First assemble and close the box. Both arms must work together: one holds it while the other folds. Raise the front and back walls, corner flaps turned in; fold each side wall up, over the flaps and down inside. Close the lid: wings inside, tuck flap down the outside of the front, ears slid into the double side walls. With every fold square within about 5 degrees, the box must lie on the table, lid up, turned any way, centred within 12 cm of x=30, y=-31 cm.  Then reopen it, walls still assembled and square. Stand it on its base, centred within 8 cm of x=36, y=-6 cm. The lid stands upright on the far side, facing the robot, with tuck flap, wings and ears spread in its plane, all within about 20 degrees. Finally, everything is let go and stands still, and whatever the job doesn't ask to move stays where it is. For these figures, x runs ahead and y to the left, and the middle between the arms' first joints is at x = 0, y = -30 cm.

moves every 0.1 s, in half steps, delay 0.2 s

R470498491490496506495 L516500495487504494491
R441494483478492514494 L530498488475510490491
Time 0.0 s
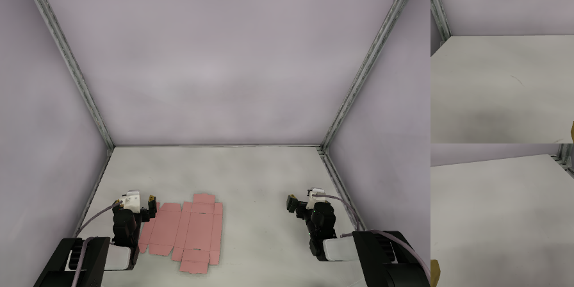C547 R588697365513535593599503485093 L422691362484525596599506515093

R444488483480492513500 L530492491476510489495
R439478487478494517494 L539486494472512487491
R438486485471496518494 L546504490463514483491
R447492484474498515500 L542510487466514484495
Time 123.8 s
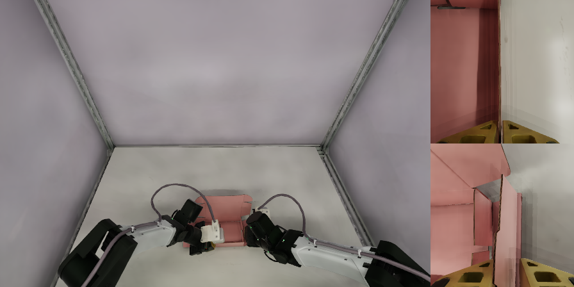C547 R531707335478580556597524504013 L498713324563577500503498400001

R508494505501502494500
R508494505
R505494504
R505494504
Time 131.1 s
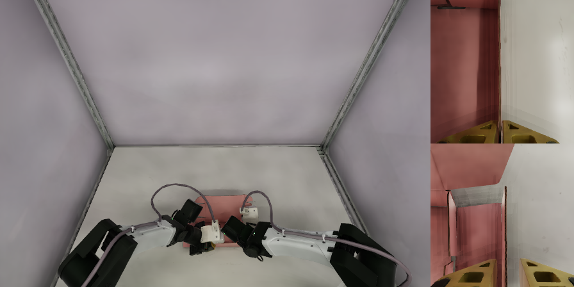C547 R534706336520578560597476499013 L498713324563577500503498400001

R493508493492494503500
R486496497494494502511
R478482500497494502511
R478478500496494505522
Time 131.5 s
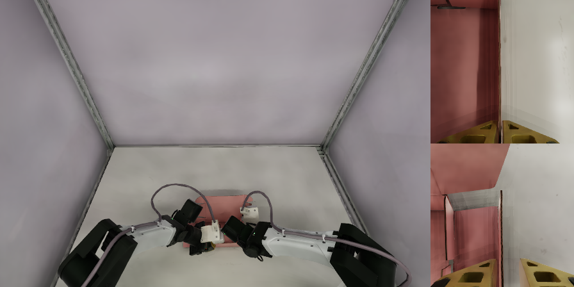C547 R534706336521577561597476498015 L498713324563577500503498400001

R487482494494494509517
R494496487491492520524
R496500486491492534516
R489504483491490549517
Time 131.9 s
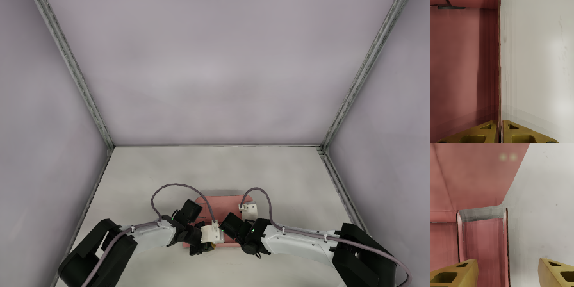C547 R533702338520576562597477497043 L498713324563577500503498400001

R484510486490490559509
R474514488491486563510
R466512491493484566506
R461510492495482570506
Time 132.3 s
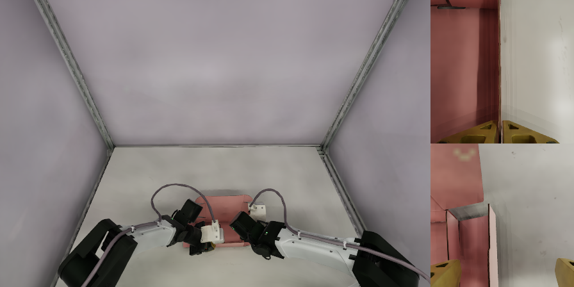C547 R536702337509578561600493494064 L498713324563577500503498400001

R458504494498480570500
R456502495500480571500
R454498494502478570500
R450494496503478567500
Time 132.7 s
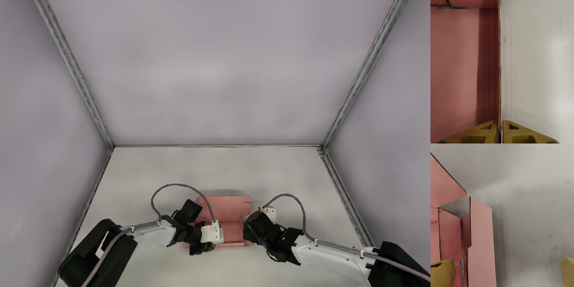C547 R538706336491580560598518492071 L498713324563577500503498400001

R447488496504478566500
R444482498507478559500
R443480496508478554500
R443478496510480541500
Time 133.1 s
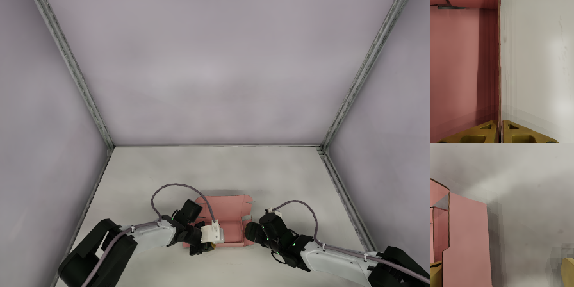C547 R538710336474576559592539491071 L498713324563577500503498400001

R445482495509480532500
R454486491505480523500
R463492486503480519500
R469492484504480517500
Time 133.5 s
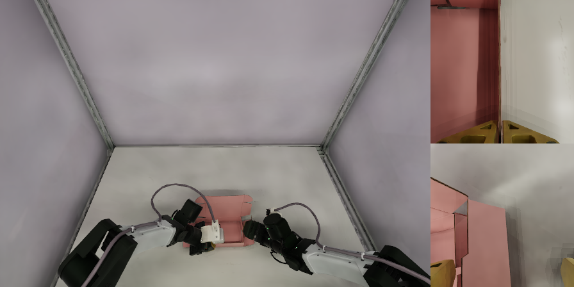C547 R535708337464571561586550492071 L498713324563577500503498400001

R469492484503480515500
R469494482501480513500
R471496481501480513500
R472496482501480513500
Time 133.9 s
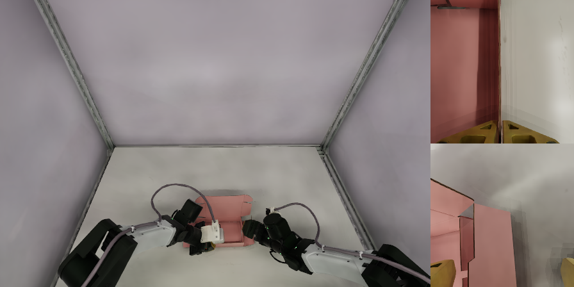C547 R534708338463569562585552492071 L498713324563577500503498400001

R472496482501480513500
R472496482501480513500
R471496481501480513500
R471496481501480513500
R473494484501482513500
R472492487501482513500
R472492487500482512500
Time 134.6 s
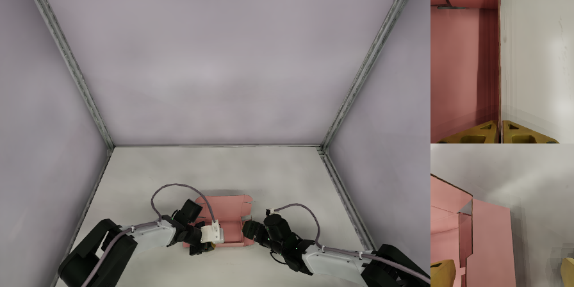C547 R534708338462569561585553493071 L498713324563577500503498400001

R474494486502484511500
R474494486502484511500
R475494487502484511500
R477494486502484511500
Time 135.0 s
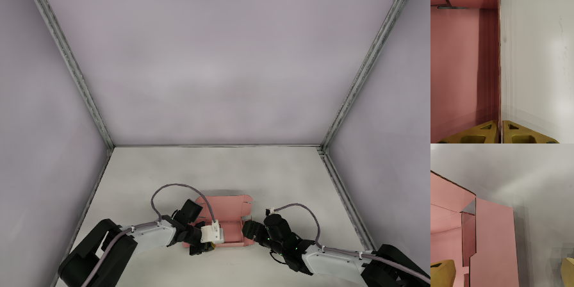C547 R534708338461569561584554493071 L498713324563577500503498400001

R477494486501484509500
R477496486501484509500
R477494486501484509500
R477494486501484509500
R477494486501484509500
R477494486501484509500
R477494486501484509500
R478496488501486509500
R482494490502486506500
R485494495502490506500
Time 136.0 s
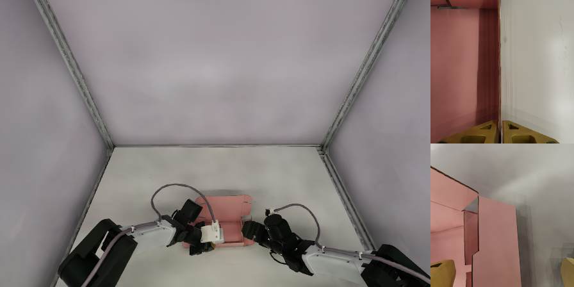C547 R533708337459568561583555495071 L498713324563577500503498400001

R488494496502492503500
R491496497502494503500
R493496497501494502500
R493496497501494502500
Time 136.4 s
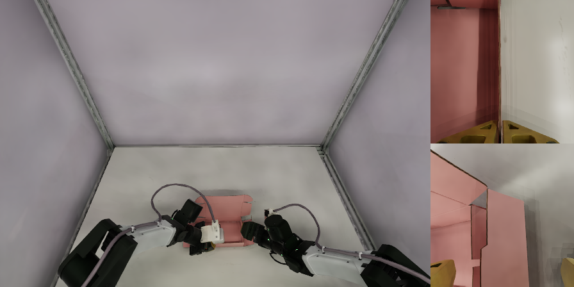C547 R532708337456567560582556497071 L498713324563577500503498400001

R493498497
R495498496
R495498496
R493496497
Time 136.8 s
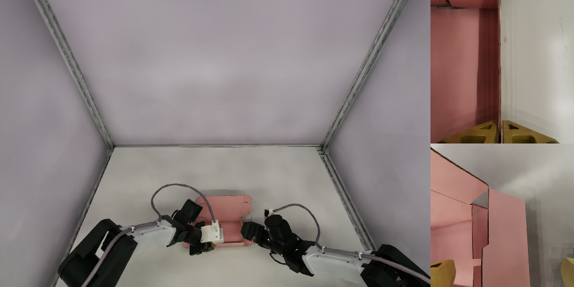C547 R532708336456567559582557497071 L498713324563577500503498400001

R495498496
R493498497
R494496499
R493496497
R495498496
R494496499
R496498498
R494496499
R494496499
R494496499
R494496499
R494496499
R496498498
R497496499
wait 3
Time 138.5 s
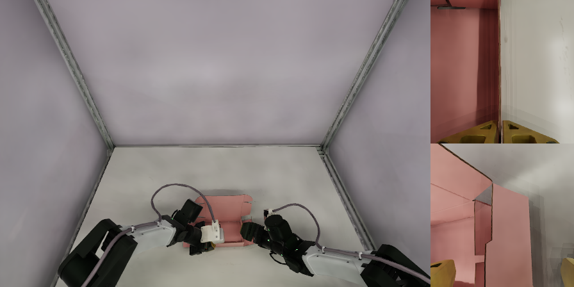C547 R531708336455567559582557499071 L498713324563577500503498400001

R486498500
R474500500
R465500501
R463498505
R472488516504506502500
R476476522505508504495
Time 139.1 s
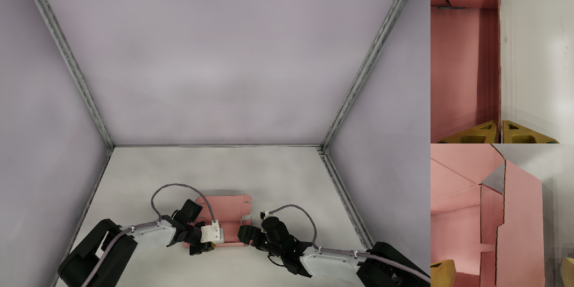C547 R528710333453568556583556502071 L498713324563577500503498400001

R478474521505510504495
R480472520504510502491
R482472516503510501493
R488478515500510500493
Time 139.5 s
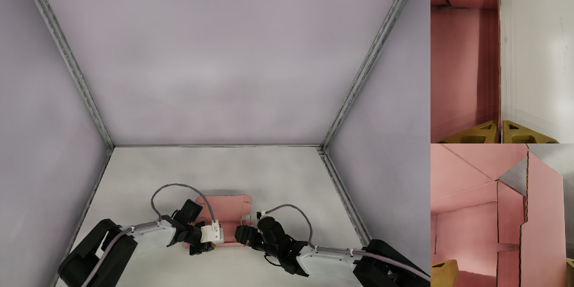C547 R525708334451567556582557503066 L498713324563577500503498400001

R491482513500510500500
R493484512500510500500
R493484512500508500500
R496484512500508500500
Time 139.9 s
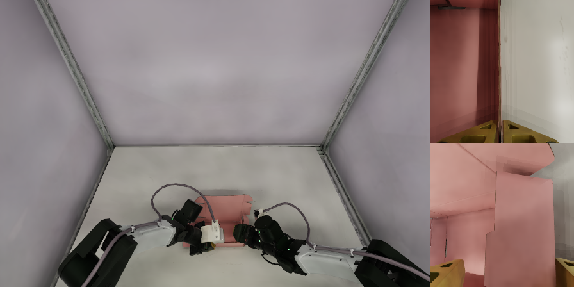C547 R523706334451566557582558503058 L498713324563577500503498400001

R496486512500508500500
R498486511500508500500
R498486511500508500500
R498486511500508500500
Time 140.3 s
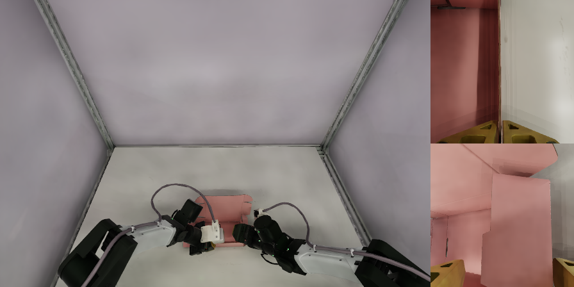C547 R522706334451567556582557503058 L498713324563577500503498400001

R496484512500508500500
R496484512501508502500
R496484512503508501500
R496486512503508501500
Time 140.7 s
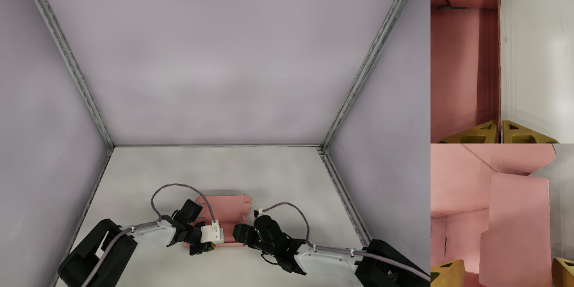C547 R522706334452567556582557503058 L498713324563577500503498400001

R496486512503508501500
R497484514501508502500
R497486514501508502500
R497486514501508502500
R497484514501508502500
R497486514503508501500
R497484514501508502500
R497484514501508502500
R497484514501508502500
R497486514501508502500
R497484514501508502500
R498488511503508501500
R501490509502508499500
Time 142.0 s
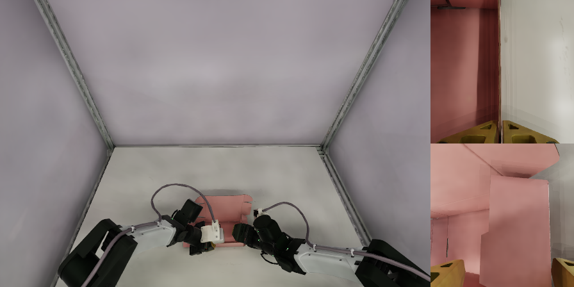C547 R522706335451567556582557503058 L498713324563577500503498400001

R501492509502506499500
R500492507502506499500
R500492507
R497492507
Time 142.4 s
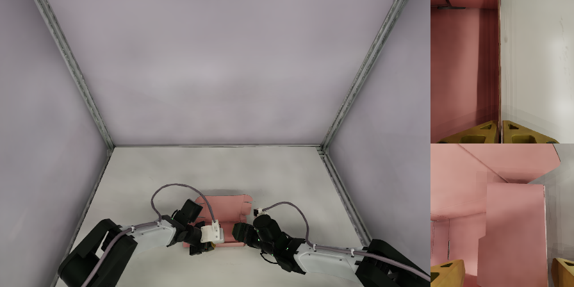C547 R522706335452567557582557502058 L498713324563577500503498400001

R494492506
R493492507
R493492507
R494492509
R495494508
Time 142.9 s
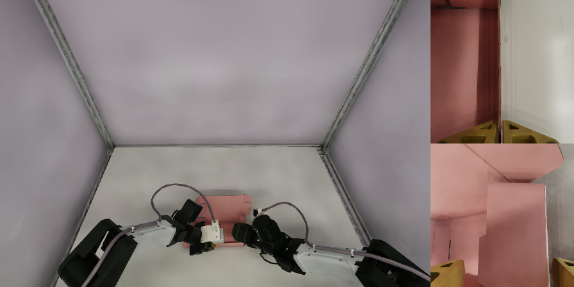C547 R521705335452566557582557502058 L498713324563577500503498400001

R497496507
R499498506
R509490506
R516484506
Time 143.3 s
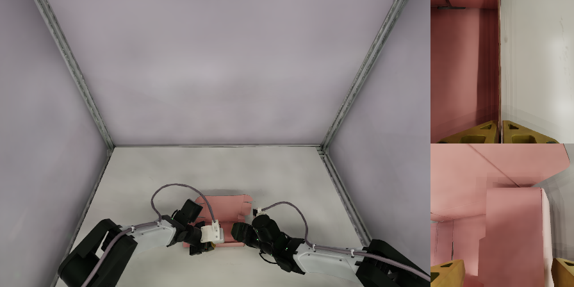C547 R521705335452566558582558502058 L498713324563577500503498400001

R523462507
R525440505
R523428509
R517430508
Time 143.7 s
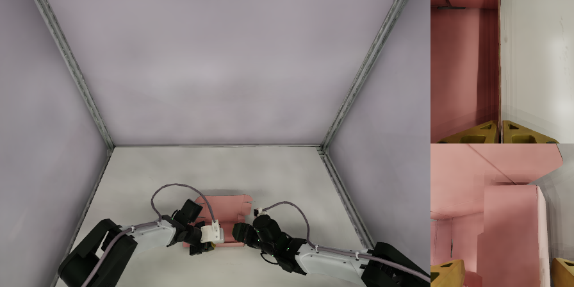C547 R522703334452567558582557502058 L498713324563577500503498400001

R523470502497500485493
R531502499496500472493
R535524499497500466500
R531518504501502471500
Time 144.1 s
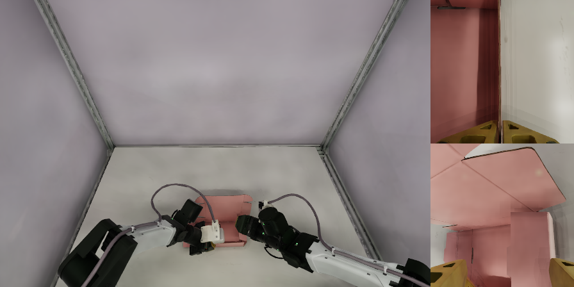C547 R524693336453565560582557502053 L498713324563577500503498400001

R523510507502504463494
R517504508501504454494
R511500510503504446492
R512504504502502440494
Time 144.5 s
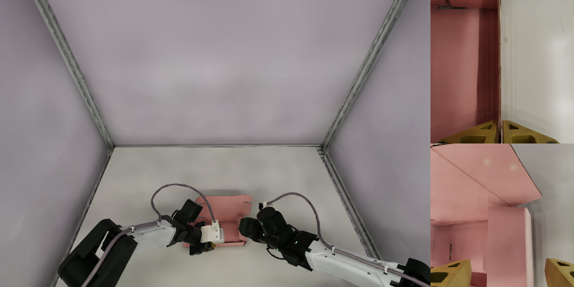C547 R527695336462571559589546501047 L498713324563577500503498400001

R519512500502504437493
R523516499501506435495
R525516498501506442495
R523512499503506448500
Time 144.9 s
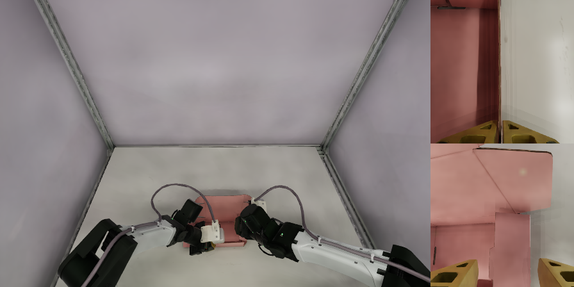C547 R524694337477577560597526503038 L498713324563577500503498400001

R525514498501506461500
R522516500502504473500
R522512500501504480500
R517506501502504485500
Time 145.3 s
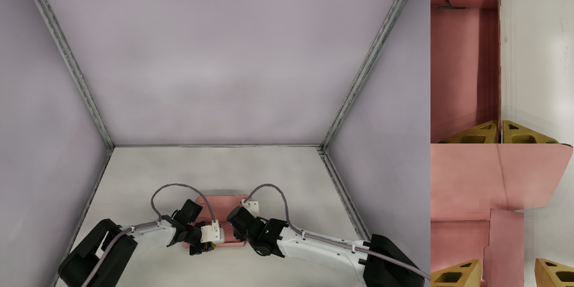C547 R524696337492580560600508503035 L498713324563577500503498400001

R516506499502504485500
R516506499500504486500
R516506499501502487500
R514504500501504487500
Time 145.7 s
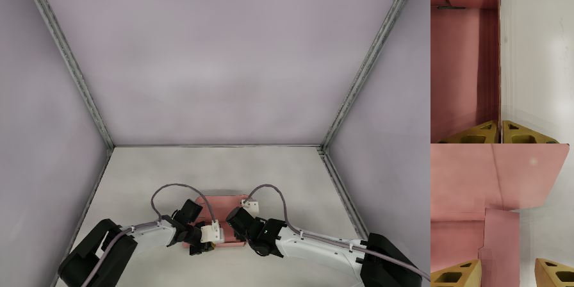C547 R524697337494580560600506503035 L498713324563577500503498400001

R514504500501504487500
R514504500501504487500
R514504500501502487500
R513504499501502487500
R512502500501502490500
R509502499502502492500
